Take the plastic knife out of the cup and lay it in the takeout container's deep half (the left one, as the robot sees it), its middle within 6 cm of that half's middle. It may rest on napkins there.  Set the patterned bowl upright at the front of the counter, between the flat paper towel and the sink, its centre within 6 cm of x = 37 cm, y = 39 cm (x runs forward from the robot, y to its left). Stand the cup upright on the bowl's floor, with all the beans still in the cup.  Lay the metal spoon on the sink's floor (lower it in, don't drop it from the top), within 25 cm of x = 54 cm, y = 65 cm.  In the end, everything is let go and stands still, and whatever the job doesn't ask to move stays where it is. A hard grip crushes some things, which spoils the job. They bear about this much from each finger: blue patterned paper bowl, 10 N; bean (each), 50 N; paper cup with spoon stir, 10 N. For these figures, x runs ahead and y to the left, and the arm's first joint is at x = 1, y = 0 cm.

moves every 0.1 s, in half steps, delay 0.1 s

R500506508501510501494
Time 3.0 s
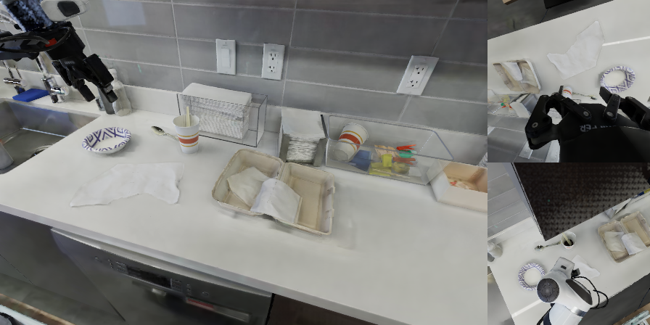C538 R419566388527596508414520546088e404470266

R501510518504518504494
R501524541510542507490
R503536565514562511495
R504546586516578513490
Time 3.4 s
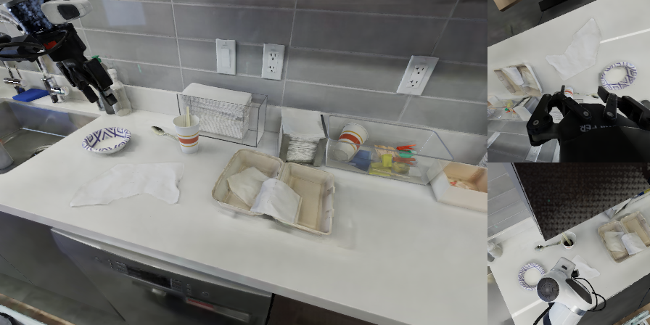C538 R418568390526596508422516560077e405470270

R505552602516586516494
R507556612517590517490
R507556615517590517495
R507556615517592517490
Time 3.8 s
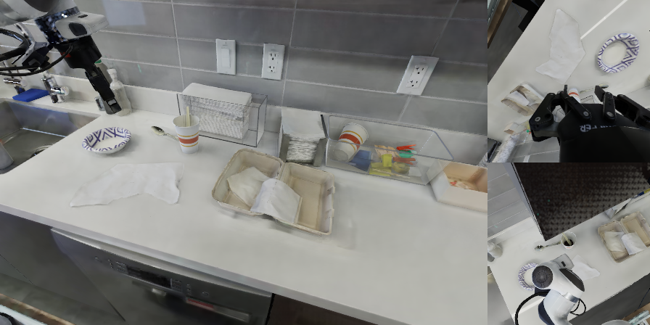C538 R419575402521598506455504589065e409471283

R505554613518592516494
R505552613520592517490
R507552612520592517494
R511554608520592517490
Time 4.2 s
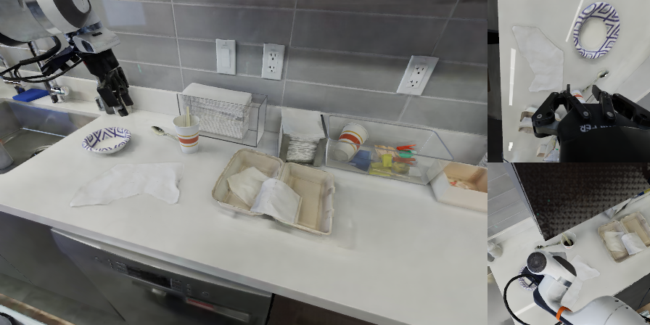C538 R419584417514599508506491599053e417475299

R518558606518592516494
R527568606514574511494
R531578608511556509500
R537586605507534504500
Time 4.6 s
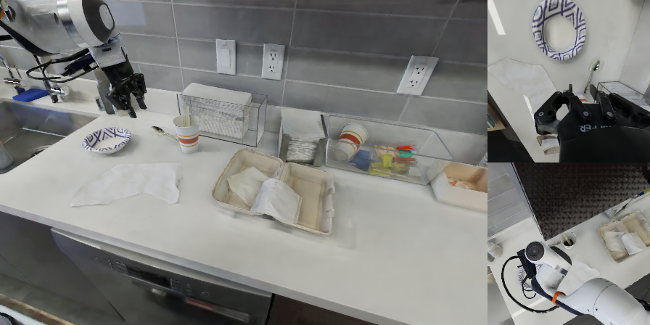C538 R423592427512599510540486591046e422481310

R541592600503518503500
R535576584501508501500
R530558569
R520532551
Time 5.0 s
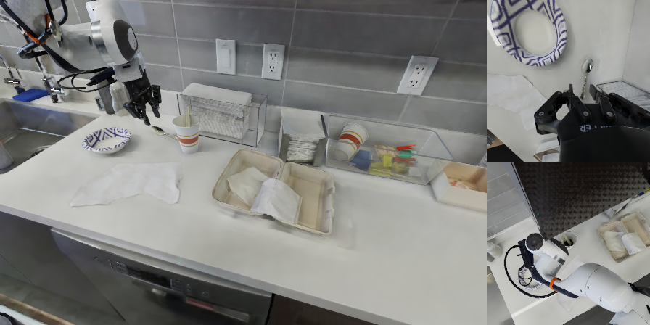C538 R428605437510599509547487588046e426488321

R511514540
R506502528
R504498521
R504498518
